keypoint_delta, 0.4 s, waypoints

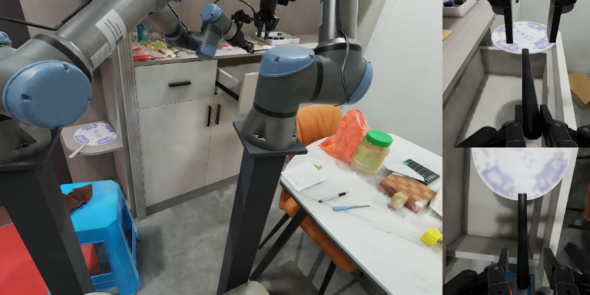R 225 267 1320, 0 100 -1, 65 -1 -76, 38. L 172 327 1276, 65 52 56, 65 0 -76, 20. Camera 394, 6 57 82, 99 -11 0

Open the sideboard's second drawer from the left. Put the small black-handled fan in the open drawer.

R499567501503500497497500504 L501501499487501516513501485
